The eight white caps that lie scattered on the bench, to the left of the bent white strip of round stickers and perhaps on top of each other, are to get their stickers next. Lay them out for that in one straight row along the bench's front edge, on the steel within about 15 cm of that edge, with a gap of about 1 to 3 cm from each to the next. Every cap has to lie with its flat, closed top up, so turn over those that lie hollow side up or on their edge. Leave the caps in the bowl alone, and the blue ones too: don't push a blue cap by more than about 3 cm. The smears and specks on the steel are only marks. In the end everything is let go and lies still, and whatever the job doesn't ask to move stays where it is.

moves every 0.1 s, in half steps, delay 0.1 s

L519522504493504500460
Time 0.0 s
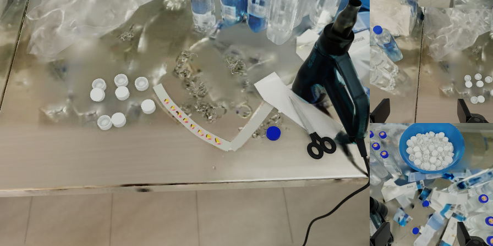C562 R609581347499588548600499503089e597538196 L388581337499587550600498504089e410540187

L541544508487508498460
L541542508487508498460
L555550513484510498476
L563554516482510497491
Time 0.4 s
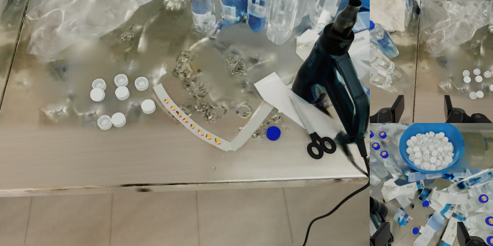C562 R609581347499588548600499503089e597538196 L392586338501589546600499501052e409538189

L571564518479510495500
L560554517484508495500
L560556519482508494500
L563556522482508494500
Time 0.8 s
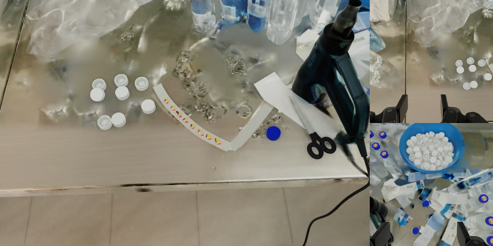C562 R609581347499588548600499503089e597538196 L400595339504593537600498495048e406532194

L572562523481510496500
L561548522484508495500
L562550523484508495500
L564552525482508494500
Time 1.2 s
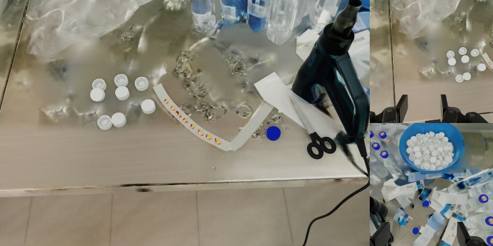C562 R609581347499588548600499503089e597538196 L408604340507596528599496489048e404526202

L571558528481508496500
L561546525484506495500
L564550527482506497500
L566552529481508496500
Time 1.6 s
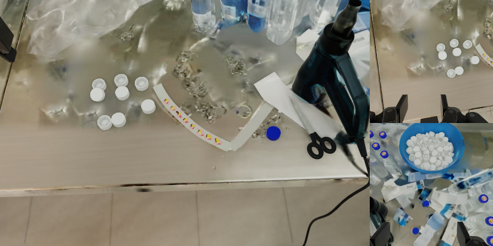C562 R609581347499588548600499503089e597538196 L416613341509598519599494485048e402520212

L573560529481510496500
L563548526484508495500
L563552526482508497500
L564556527481508496500
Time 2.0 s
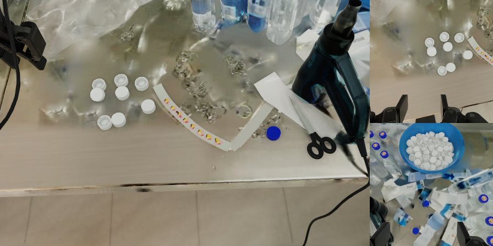C562 R609581347499588548600499503089e597538196 L424621343511599509598491481048e402515225

L571562528479510495500
L563552526484510495500
L563556526484512495500
L564560527482512494500
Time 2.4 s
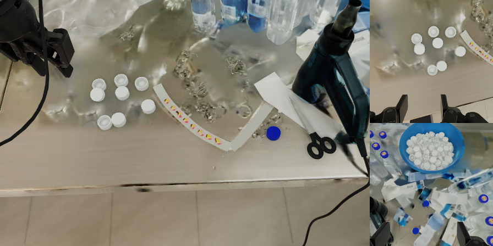C562 R609581347499588548600499503089e597538196 L432630344512599499597488478048e404512239

L570566526480514493500
L560554527484512495500
L561558528491510498500
L564562527496508502500
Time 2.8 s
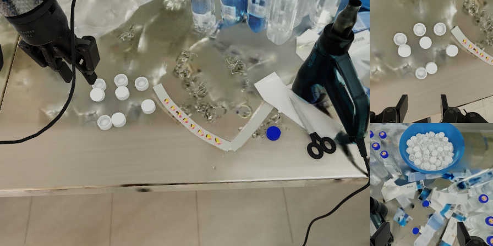C562 R609581347499588548600499503089e597538196 L440638346512599489595485474048e408511253

L571568525500506503500
L560554519
L560558519505500504500
L559562521510498507500
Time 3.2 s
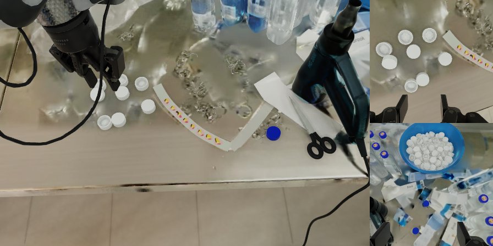C562 R609581347499588548600499503089e597538196 L448648348510599488594487470048e412512264

L561566522513496509500
L551558518510498510500
L544554515509498512500
L534546518508500509500
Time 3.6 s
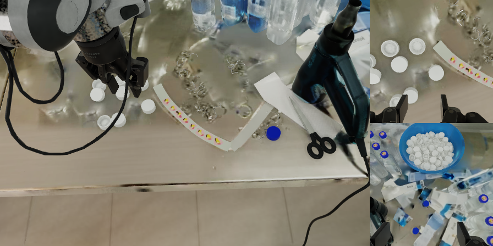C562 R609581347499588548600499503089e597538196 L456657350507599493595491470048e416515271

L530538520508500509500
L529532518508500506500
L525528516508498506500
L522522514506498505500
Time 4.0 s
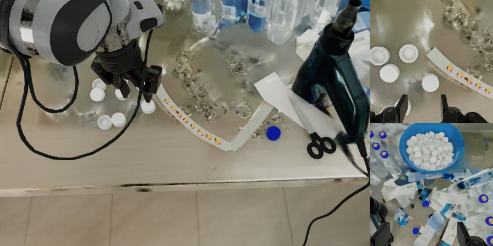C562 R609581347499588548600499503089e597538196 L460663351504600496595495470048e419517277

L519520511506498505500
L518516513506500505500
L516516512506500505500
L516516512506500505500
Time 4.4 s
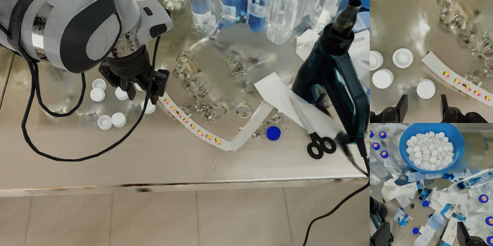C562 R609581347499588548600499503089e597538196 L462666352502600498595497470048e421518279

L513512512505500504500
L509508512
L506504512
L505502511
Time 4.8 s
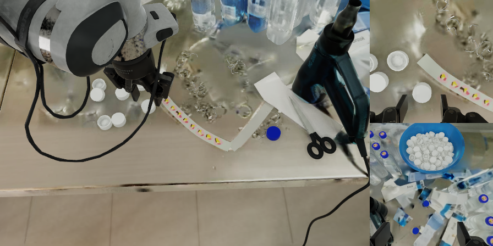C562 R609581347499588548600499503089e597538196 L464668352501600498595498469048e422519281

L503500510
L503500510
L503500510
L503500510
L503500510
L503500510
L502502507
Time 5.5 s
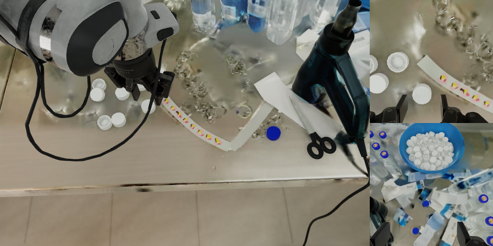C562 R609581347499588548600499503089e597538196 L464668353501600499595499469048e422519281

L501502506
hold
hold
hold
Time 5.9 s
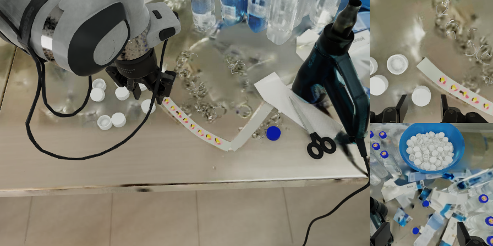C562 R609581347499588548600499503089e597538196 L465668353500600500595500470048e422519281

hold
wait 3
L498502499500514500500
L497502498500528500500
L495504496500542500500
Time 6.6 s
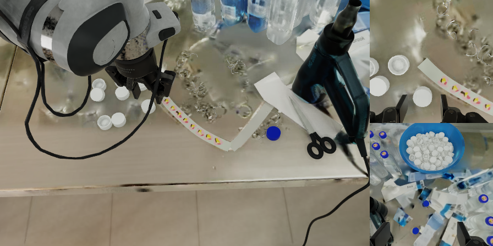C562 R609581347499588548600499503089e597538196 L464668353500600500595500468048e422519281

L495504496500550500500
L494506495498554499500
L494506495498554499500
L494512495498540499500
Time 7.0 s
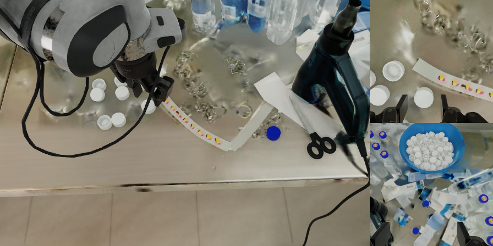C562 R609581347499588548600499503089e597538196 L464669353499600500585501447048e422519282

L492516494498524499500
L494520495498514499500
L494522495500510497500
L495518496500508497500
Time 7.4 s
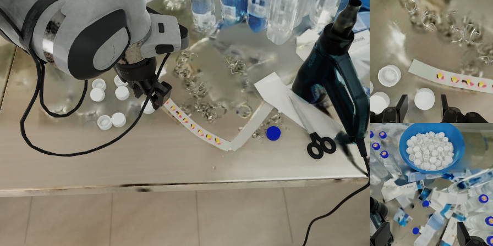C562 R609581347499588548600499503089e597538196 L464671353499600500579501438048e423520283

L495518496500506497500
L494516495498506499500
L494514495
L492510497
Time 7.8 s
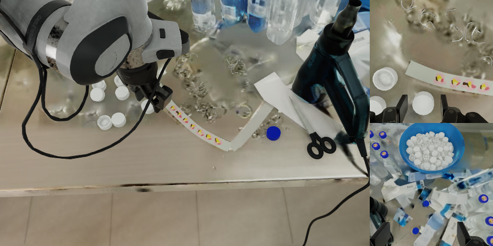C562 R609581347499588548600499503089e597538196 L464674353499600500578501437048e423521285

L494504498
L494500498
L494498501
L494498501
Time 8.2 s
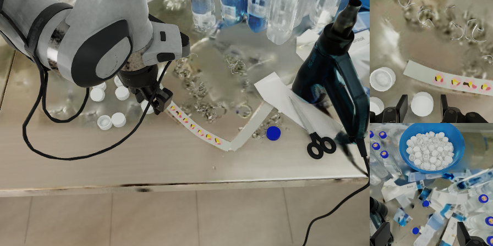C562 R609581347499588548600499503089e597538196 L464675353499600500578501437048e424522286

L494498501
L494498501
L494498501
L496498499
L497498498
hold
L501498496
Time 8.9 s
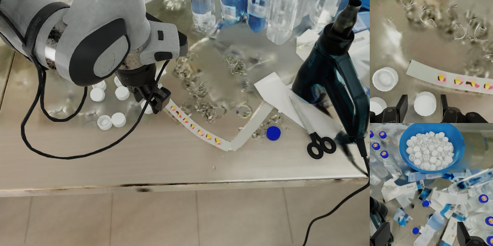C562 R609581347499588548600499503089e597538196 L463675353499600500577500436048e423522286

L501498496
L501498496
hold
hold
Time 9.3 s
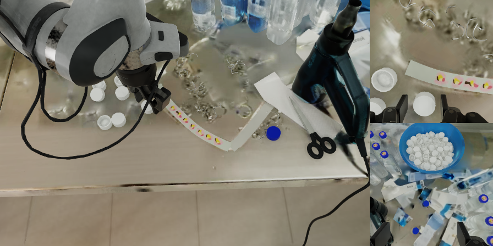C562 R609581347499588548600499503089e597538196 L463675353500600500577500436048e423522286

hold
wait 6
L500498500500500500460
L500496500500500500460
L500496500500500500460
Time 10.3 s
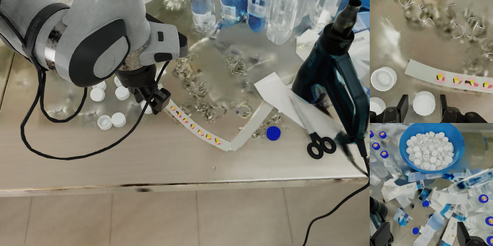C562 R609581347499588548600499503089e597538196 L463675353500600500576500436038e423522286

L500496500500500500469
L500466500500500500470
L500436500500502500470
L468416486500506500470
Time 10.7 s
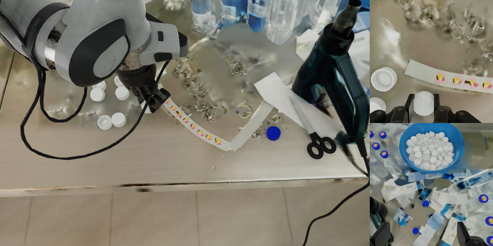C562 R609581347499588548600499503089e597538196 L463674353500600500576500435029e422521285

L434404469497510500490
L407424454497510500490
L395450443497508500490
L396472439497506500490
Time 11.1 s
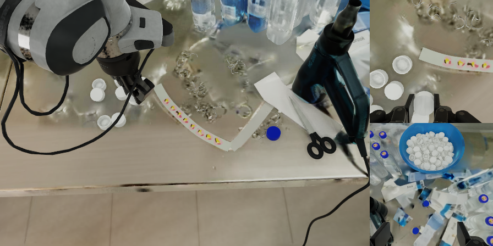C562 R609581347499588548600499503089e597538196 L456664352500600501573501431029e418516276

L425486450
L429490458498504499490
L430492464500506497490
L420492464501506498490
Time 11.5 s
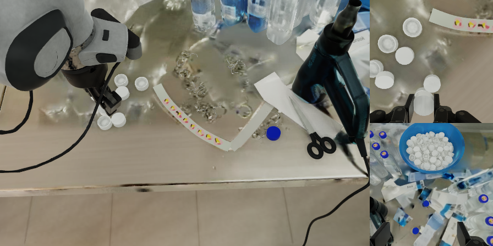C562 R609581347499588548600499503089e597538196 L442662345499600499570500429029e413513267

L434490471
L431488469501504498490
L428486470502506497490
L419486465502506497490
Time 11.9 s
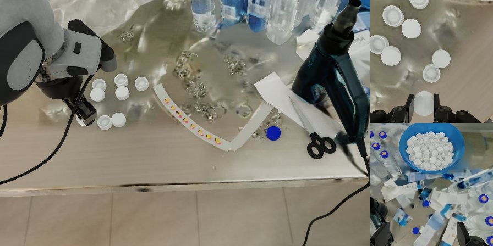C562 R609581347499588548600499503089e597538196 L431663340499600499567500426029e411512263

L433486473
L431484472504504498490
L430484471504506498490
L419486468504508498490
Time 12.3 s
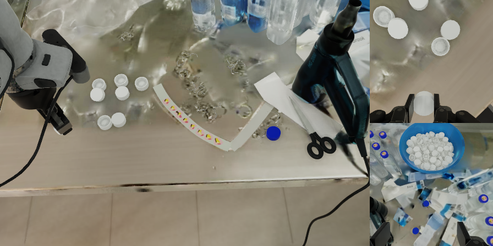C562 R609581347499588548600499503089e597538196 L420663335500600498565499424029e408511258

L432486475503506500490
L426486473504506501490
L424486472504508501490
L414486469504508501490
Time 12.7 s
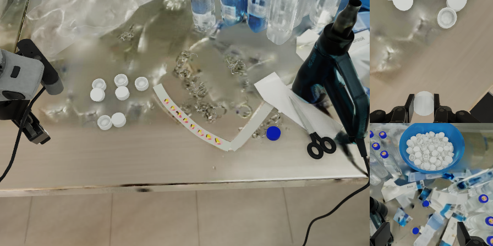C562 R609581347499588548600499503089e597538196 L410663331500600498563498422029e406511253

L429486475504506501490
L438502479504510501490
L452516485503514502490
L457526488503516502490
